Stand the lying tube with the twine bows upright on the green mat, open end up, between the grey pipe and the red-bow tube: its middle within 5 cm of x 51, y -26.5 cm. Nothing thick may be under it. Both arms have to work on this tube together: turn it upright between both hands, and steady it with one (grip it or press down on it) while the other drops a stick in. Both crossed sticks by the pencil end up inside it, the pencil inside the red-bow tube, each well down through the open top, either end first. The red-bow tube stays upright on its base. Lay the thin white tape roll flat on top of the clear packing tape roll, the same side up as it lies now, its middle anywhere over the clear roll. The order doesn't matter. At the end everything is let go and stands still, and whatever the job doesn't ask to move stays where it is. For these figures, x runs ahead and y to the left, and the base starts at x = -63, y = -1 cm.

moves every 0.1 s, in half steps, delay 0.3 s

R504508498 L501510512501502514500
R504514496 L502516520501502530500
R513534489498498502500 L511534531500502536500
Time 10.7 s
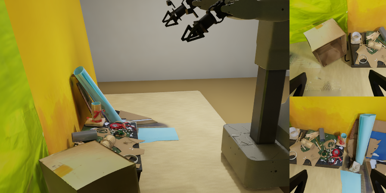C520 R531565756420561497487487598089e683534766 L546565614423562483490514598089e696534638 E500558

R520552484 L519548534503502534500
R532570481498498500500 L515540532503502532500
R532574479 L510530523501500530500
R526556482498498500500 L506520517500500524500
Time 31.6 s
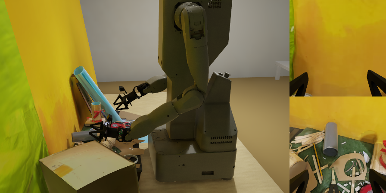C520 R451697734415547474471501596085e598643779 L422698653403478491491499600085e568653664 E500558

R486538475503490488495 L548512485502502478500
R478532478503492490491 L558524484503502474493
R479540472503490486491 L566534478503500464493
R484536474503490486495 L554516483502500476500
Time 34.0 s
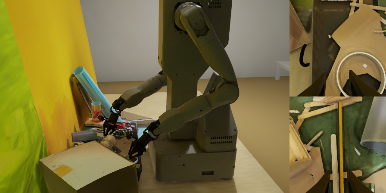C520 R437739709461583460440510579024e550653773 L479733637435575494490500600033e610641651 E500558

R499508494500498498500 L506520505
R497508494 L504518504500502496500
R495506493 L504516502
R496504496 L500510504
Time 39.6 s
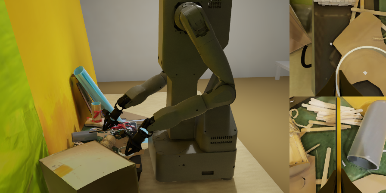C520 R433726710440569460433482572007e556653782 L472728635441580495491499600005e605643648 E500558

R508468521530496521494 L433460469
R509482513519498512494 L454474479
R503478514519498514494 L452478479
R500472518526498521494 L444480478
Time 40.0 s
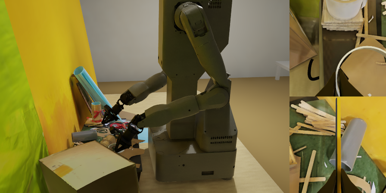C520 R432716712429565472436459565007e558652785 L461721630440580495491500600005e596646645 E500558

R503480514519498514494 L458486482
R502480516519498514494 L445480483
R502474522528496519494 L441486484
R499468530534492519494 L435496482e438508476
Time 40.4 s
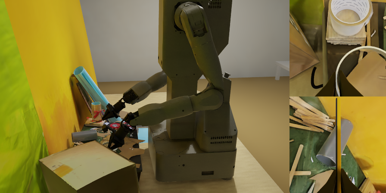C520 R432711715422560481441441555007e558652789 L451717626440580495491500600005e588648643 E500558

R497470532533490515494 L427494483e432506473
R488466541535488509494e479492552 L429502483
R482462544536484505494e468488557 L431510483
R481462546536484505494 L433516491
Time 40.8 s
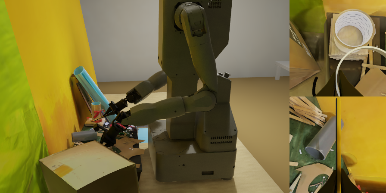C520 R435706718416553489447424539006e558650795 L438714623440580495491499600005e577649640 E500558

R483466547536484503494 L432514493
R483472551538484502494 L435512492
R476466556538484506494e466476561 L438512494
R472464562538482506494e477478554 L462506500
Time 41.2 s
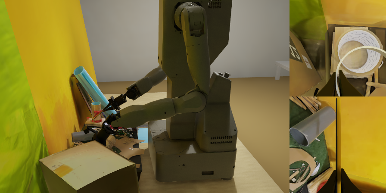C520 R433699726415553493447416513007e552647807 L426716620440580495491500600005e564649638 E500558

R478468556536484504494 L484502502
R494480544534482501494 Le499500488
R485476553536482503494e479472550 L502504502e503500486
R474466558538484504494e488476543
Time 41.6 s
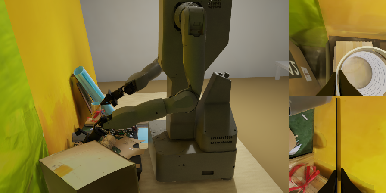C520 R428692736415552497449416484006e543642819 L416717619440580494491500600005e554649637 E500558

R481466554536484503494 L501500490
R492476545534482501494 L500502496
R487476551536482501494 L502504502
R479470554538482504494e486470541 L502504502
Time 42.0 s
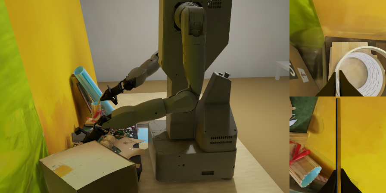C520 R426688746415552501453423457007e539636829 L416718621440580495491499600005e554649637 E500558

R477466554536482505494e490470539 L502506500
R485472551536484503494 L502506502
R493480548536482499494 L502504504
R487476551536482501494 L502504502e501500486
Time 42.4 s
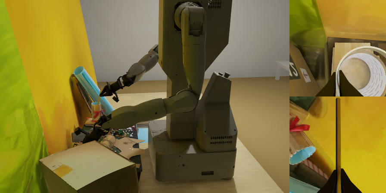C520 R423683756414551503461438432007e534628838 L416717620439579495491500600005e554649636 E500558

R481468552536484503494 L502504500e502498484
R485478535522492504494
R490484525518492502494 L496500496
R496490524520490500494
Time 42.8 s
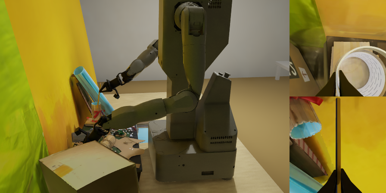C520 R423680763414551504469455416007e532622845 L416718620440580495491499600005e554648636 E500558

R498490524520488500494
R494490525514494501494
R492490519512496501494
R495492514510494501494 L500504500
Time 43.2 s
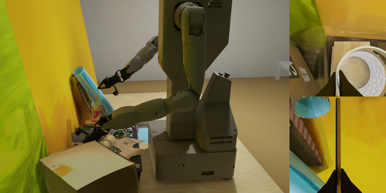C520 R420676770413549506477470408007e530616850 L417718620440580495491500600005e554648634 E500558

R495492512510494501494 Le499500486
R497494512510494501494 L500504502e499498486
R497496514510496501494
R497496512508496501494 L498500496
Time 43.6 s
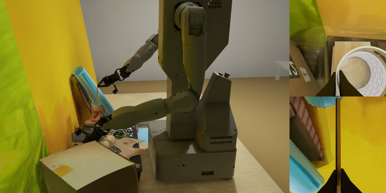C520 R419673774412548507480478405007e529613852 L417718620440580495491500600005e554648634 E500558

R499498506
hold
hold
hold
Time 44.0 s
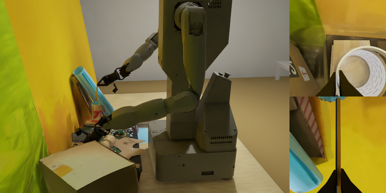C520 R418672776412547507483483403007e528611854 L417718620440580495491500600005e554648633 E500558

hold
L500504502
L500504502
L500504502
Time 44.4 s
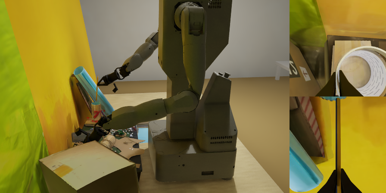C520 R418672777412547507483484403007e528610854 L417718620440580495491500600005e554648632 E500558

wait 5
R496526496 L498508498
R495548493 L496514496
R493572491 L494514497
R494578481 L498512498
R492574481 L500510502
R491574485500500502494 L500510502
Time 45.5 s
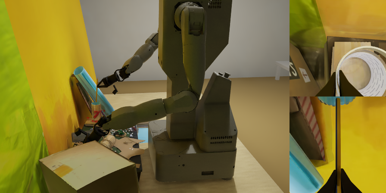C520 R417677777412547507484485402007e528612852 L416719620439579494491500600005e554648632 E500558

R491574485 L500510502
R495560489 L500508502
R497550492 L500508502
R499546494 L502510502
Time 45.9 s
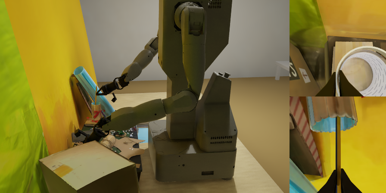C520 R415689774412546507485484402007e528619846 L416720619439579494491500600005e553647632 E500558

R500534500 L502510502e499500490
R502518500 L502508502e499500490
R498502496500502500515 L500504498500500500519
R498502498500502500515 L499500492500498500519
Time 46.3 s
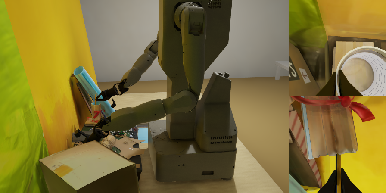C520 R414700773411546507485485402007e527624841 L416721619439579495491500600005e553647632 E500558

R520488496490504501513 L501484494500498500516
R543474494482508502500 L500468498
R566472484476512500500 L505460507
R571480489474514497500 L513464507
